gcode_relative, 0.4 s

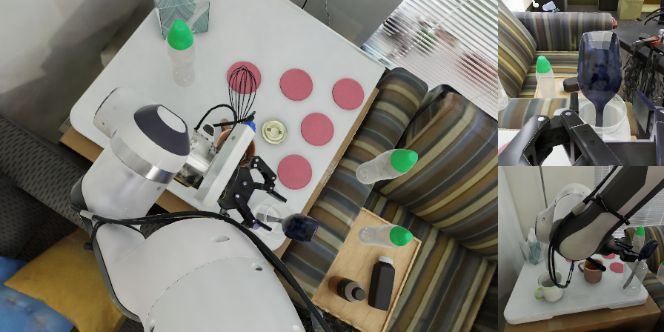R 480 73 200, -46 -81 -36, -87 50 0, 56. Camera 456 216 852, 17 -15 -97, -2 -99 14

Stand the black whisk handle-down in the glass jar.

G91 G1 X16.9 Y23.8 Z20.1 A2.6 B1.1 C2.7 S56.0
